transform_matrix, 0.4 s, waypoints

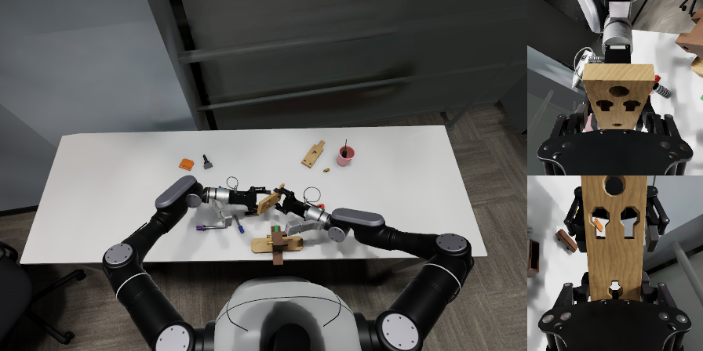R 453 -13 142, 55 82 -16, 54 -20 82, 48. L 434 25 165, -7 -98 -18, -55 19 -82, 58. Camera 59 29 1159, 43 0 -90, -5 -100 -2
right matrix: -0.633 0.541 0.554 0.453 0.540 -0.204 0.817 -0.013 0.554 0.816 -0.163 0.142; gripper: 0.048
left matrix: -0.836 -0.545 -0.068 0.434 -0.042 0.187 -0.981 0.025 0.548 -0.817 -0.179 0.165; gripper: 0.058

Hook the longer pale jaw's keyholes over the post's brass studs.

right matrix: -0.393 0.773 0.499 0.462 0.765 -0.026 0.643 -0.026 0.510 0.634 -0.581 0.117; gripper: 0.005
left matrix: -0.608 -0.786 0.114 0.421 -0.112 -0.057 -0.992 0.167 0.786 -0.616 -0.053 0.228; gripper: 0.059
